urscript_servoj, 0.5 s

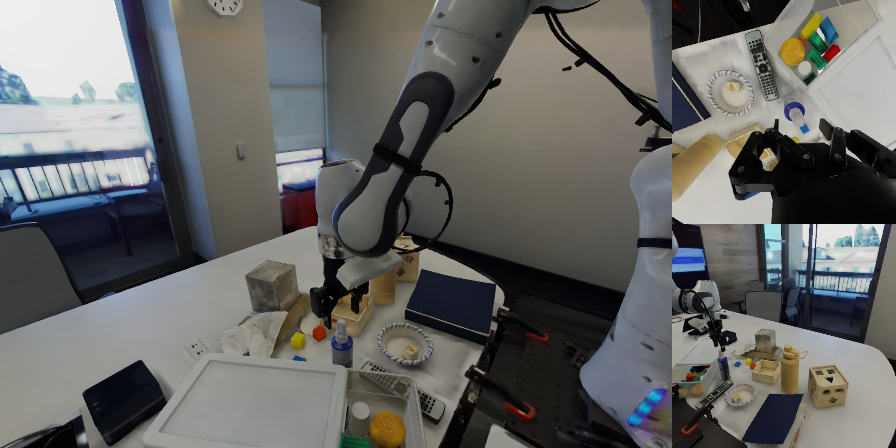R joints 22 22 -6 -136 4 157 26, 482 139 202, -2 -1 -100, 24 97 -1, 74. Camera 163 539 625, 60 -72 -36, -77 -63 -2
servoj([0.3906, 0.3874, -0.1001, -2.3678, 0.0715, 2.7473, 0.4456])
rq_move(39)

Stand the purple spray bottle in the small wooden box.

servoj([0.3595, 0.5190, -0.0673, -2.3268, 0.0960, 2.8506, 0.4340])
rq_move(67)
